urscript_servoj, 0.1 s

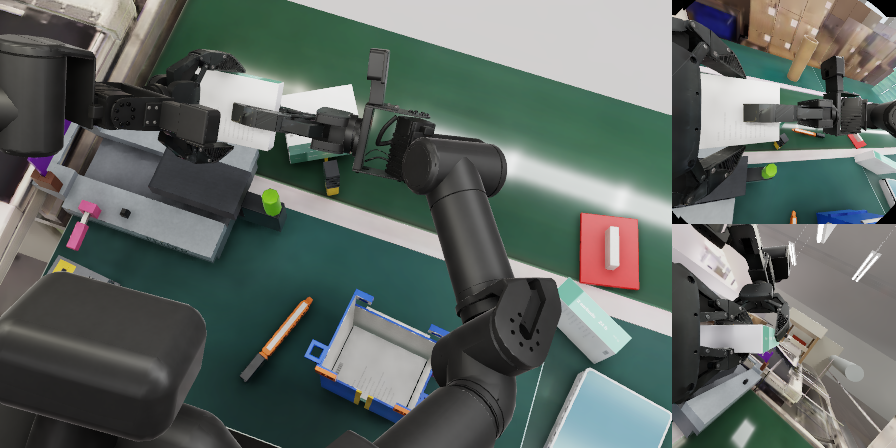R joints -58 -27 60 -65 -86 43 54, 493 82 247, -11 99 -1, 57 6 -82, 36. L joints 72 124 66 -128 48 40 -3, 501 89 232, 54 -46 -71, -82 -9 -57, 108. Camera 51 -217 1200, 32 11 -94, 34 -94 0
servoj([-1.0132, -0.4654, 1.0489, -1.1312, -1.5035, 0.7553, 0.9389]) # right
rq_move(170) # right
servoj([1.2486, 2.1588, 1.1437, -2.2365, 0.8453, 0.6968, -0.0580]) # left
rq_move(0) # left

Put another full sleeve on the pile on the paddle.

rq_move(181) # right
servoj([1.2500, 2.1576, 1.1446, -2.2360, 0.8463, 0.6898, -0.0549]) # left
rq_move(12) # left
